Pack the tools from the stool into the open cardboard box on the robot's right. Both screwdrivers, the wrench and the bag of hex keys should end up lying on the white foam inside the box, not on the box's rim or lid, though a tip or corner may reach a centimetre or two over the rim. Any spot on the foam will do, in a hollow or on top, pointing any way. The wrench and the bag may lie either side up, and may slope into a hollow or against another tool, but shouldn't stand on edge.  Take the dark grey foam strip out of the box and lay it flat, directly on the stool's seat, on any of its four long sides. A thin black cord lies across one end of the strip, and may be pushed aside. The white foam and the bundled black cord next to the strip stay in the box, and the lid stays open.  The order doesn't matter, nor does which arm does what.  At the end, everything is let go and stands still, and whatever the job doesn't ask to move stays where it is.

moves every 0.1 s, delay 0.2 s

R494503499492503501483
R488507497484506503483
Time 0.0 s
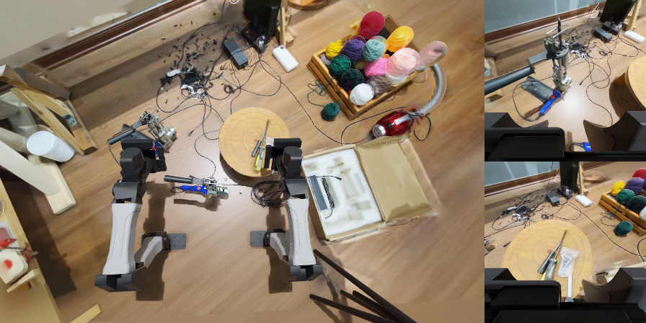C575 R549714312495566575600501505073 L426715307498567574600499503073

R483511500478509504494
R481518501475511505506
R481518501475513504500
R481516501476514504500
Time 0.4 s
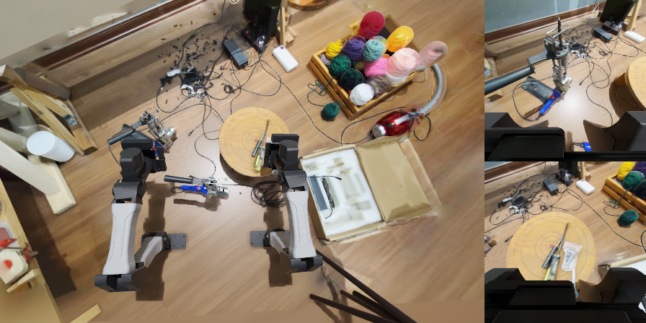C575 R546714310496578562600504501057 L426715307498567574600499503073

R480515501477514504500
R480515501477514504500
R480516500477513504500
R480516501478512504500
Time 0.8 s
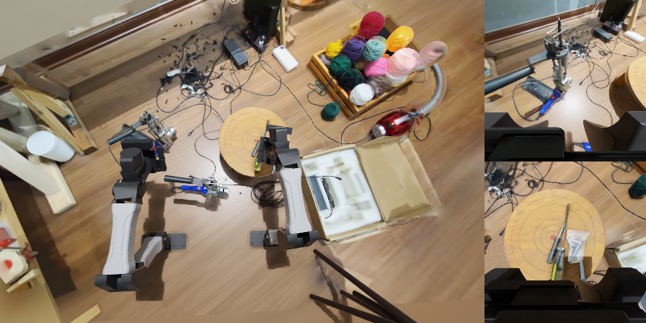C575 R540718309499592538599506488056 L426715307498567574600499503073

R485513501485509504500
R489510502492505503500
R492507499495503502500
R493506499496501501500
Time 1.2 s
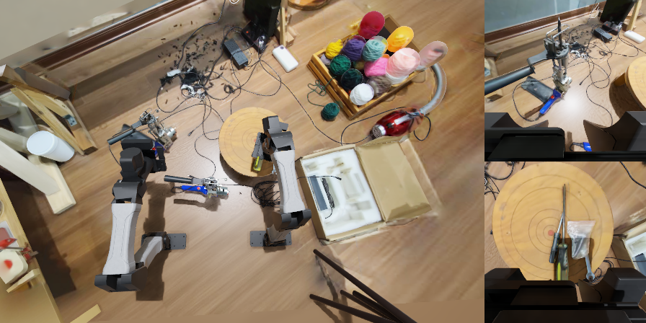C575 R536720309500598520597505477056 L426715307498567574600499503073

R494508498496501501500
R494509498495500501500
R496509498496500501500
R497507499497500500500
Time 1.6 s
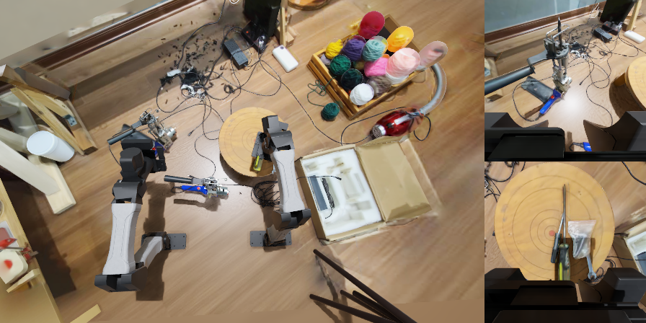C575 R535720309500598520597506475056 L426715307498567574600499503073

R499503499
R500502499
R501502499
R501502499
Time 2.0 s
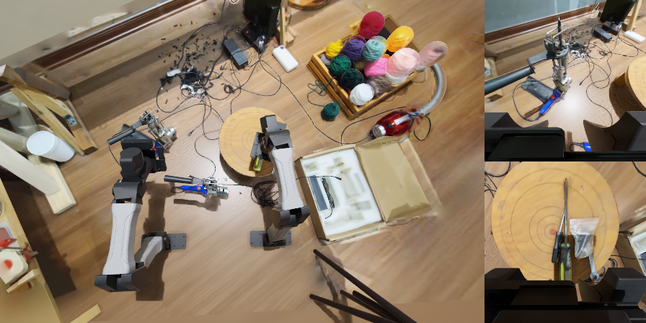C575 R534722309499598518597505475056 L426715307498567574600499503073

R501502499
R501502499
R501502499
R501502499
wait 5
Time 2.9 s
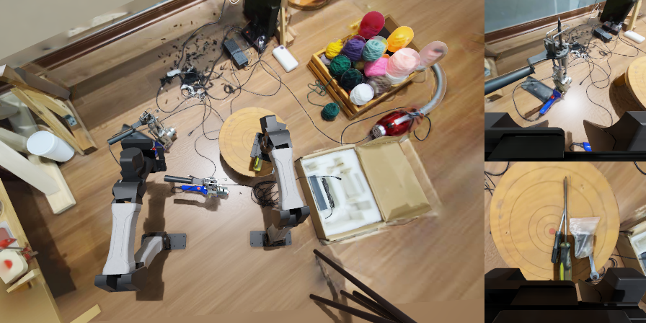C575 R534722309499599517597505475056 L426715307498567574600499503073

hold
R500507500497500500500
R499514499495500500500
R499520499493500499500
R499523500493500499500
R499523502493500499500
R499524502494500499500
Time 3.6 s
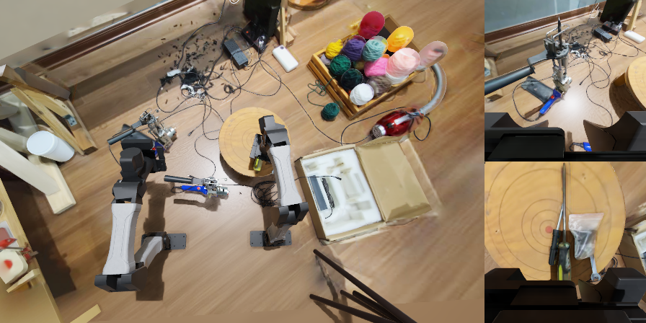C575 R534727308500599510597502475056 L426715307498567574600499503073

R499519502495500500500
R499514501497500500500
R499506502
R499502502
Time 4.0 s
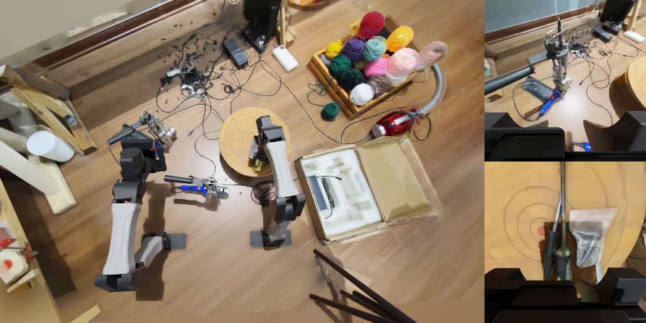C575 R534734308502600503597499475056 L426715307498567574600499503073

R499501502
R499501502
R499501502
R499501502
R499501502
R499501502
R499501502
R499501502
R499501502500500500460
R499501501500500500460
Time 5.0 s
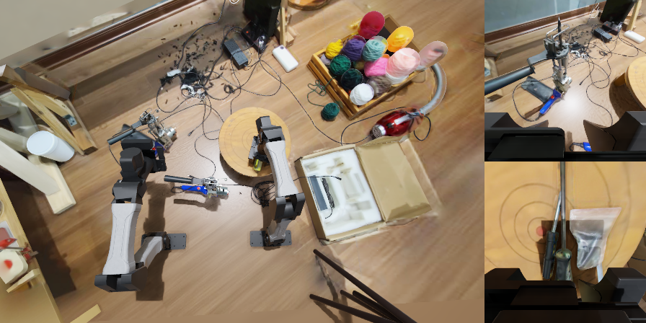C575 R534735308502600502597499475056 L426715307498567574600499503073

R500500500499500499460
R501501499499500499472
R501500499499500499473
R501500499499500499473
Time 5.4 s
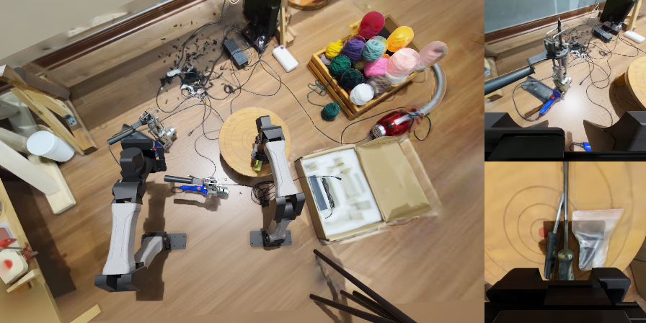C575 R534735308500600503597500475028 L426715307498567574600499503073

R501489500503500500490
R500477501507500501490
R503460501512499502490
R506444502518498503490
R523444497518496502490
R539449490516494501490
R562462481511491498490
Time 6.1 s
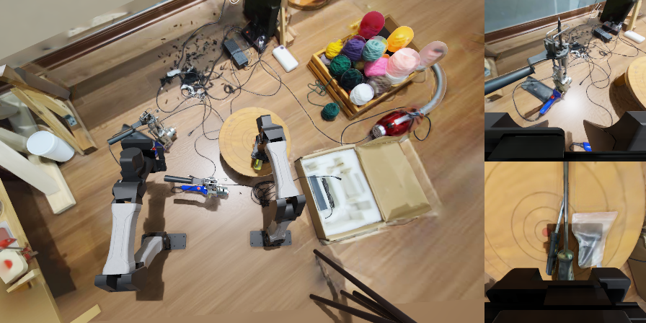C575 R534731309500600508597502476028 L426715307498567574600499503073

R574476474506489496490
R578485469502486495490
R577488468501483495490
R576489468501482495490
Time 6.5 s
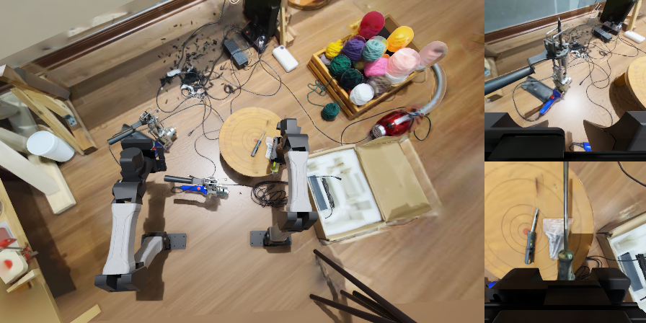C575 R554723305501599514598502478028 L426715307498567574600499503073

R575489467502481495490
R575490467502481495490
R574492468502481495490
R574495470502481495490
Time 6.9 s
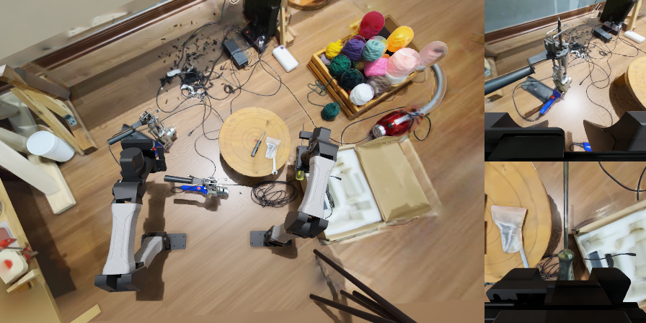C575 R577725297503599510599498486028 L426715307498567574600499503073

R574500472501481495490
R575505475500481496490
R576509478500482496490
R578507480501482496490
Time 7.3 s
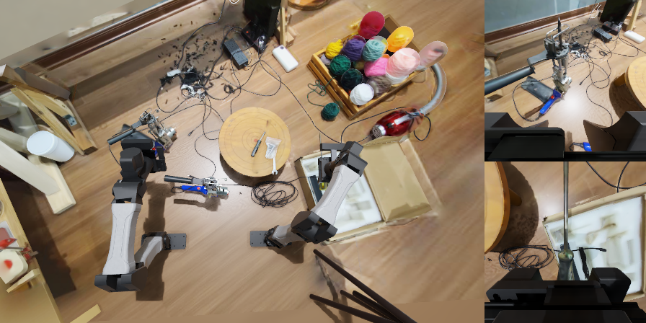C575 R605727285505600508600496499028 L426715307498567574600499503073

R578504481502483495490
R577503481502484495490
R575504481502484495490
R561507485501486497490
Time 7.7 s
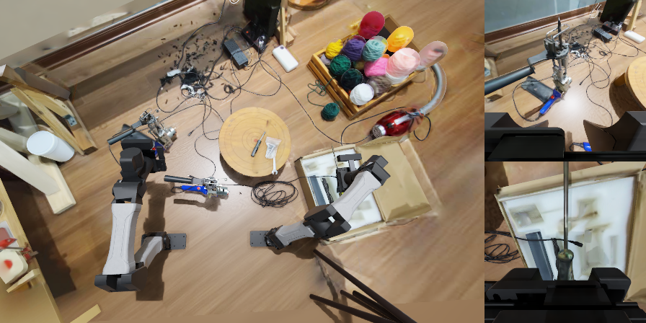C575 R627734277503600505600497508028 L426715307498567574600499503073

R548510488500487499490
R529512493500490501490
R518512497500492501490
R510507500501494501490
